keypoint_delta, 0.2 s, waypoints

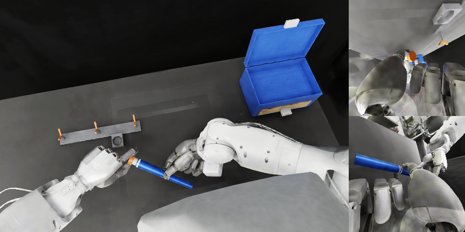R -25 801 144, -64 35 -69, -5 -91 -41, 20, tips -40 -81 196, -37 -107 195, -19 -77 100, 0 -79 94, 19 -84 81. L -137 782 189, 41 81 41, 37 -56 74, 27, tips -43 81 195, -42 116 197, -17 76 101, 2 78 95, 22 81 85. Camera 875, 0 92 39, 100 0 0

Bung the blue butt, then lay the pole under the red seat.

R500500500499482491501518508t500500500i500500500r500500500 L508502496492515479512485519t500500500r500500500l500500500
